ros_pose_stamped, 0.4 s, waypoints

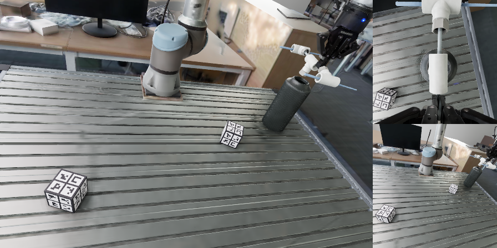R 247 422 301, 0 0 -100, 25 97 0, 5. Camera 774 -192 519, -70 32 -64, 22 95 23
pose: {position: {x: 0.2468, y: 0.4219, z: 0.3012}, orientation: {x: -0.126, y: -0.992, z: 0.001, w: 0.002}}
gripper: {position: 0.0051}

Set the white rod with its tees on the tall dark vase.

pose: {position: {x: 0.2462, y: 0.4272, z: 0.2924}, orientation: {x: -0.127, y: -0.992, z: 0.001, w: 0.001}}
gripper: {position: 0.0004}
